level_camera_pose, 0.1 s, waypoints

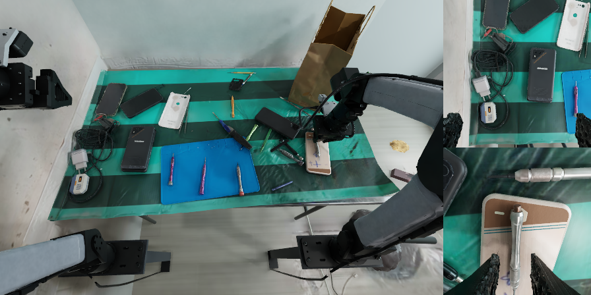R 331 567 341, 0 100 4, 100 0 -3, 28. L -346 309 269, 1 89 45, 100 -3 4, 93. Camera 609, 1 88 48, 100 -1 0
R583642335500600504600500497028 L414577317501589545600497504093

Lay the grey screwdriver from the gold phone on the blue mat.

R583646334500600500600500496029 L414577317501589545600497504094
